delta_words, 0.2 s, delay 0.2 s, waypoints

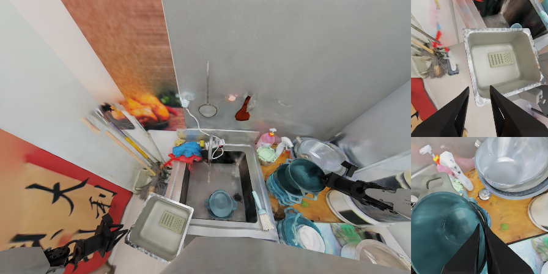R 606 599 202, 9 80 59, 90 20 -40, 8. L -396 709 -7, 45 79 41, 84 -23 -49, 39. Base. Camera 1092, 0 79 62, 100 0 0

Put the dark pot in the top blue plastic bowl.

R left 3 up 1 away 4 tipaway 0 close 8 L left 13 down 9 near 11 tipnear 2 ccw 5 tipright 3 open 1
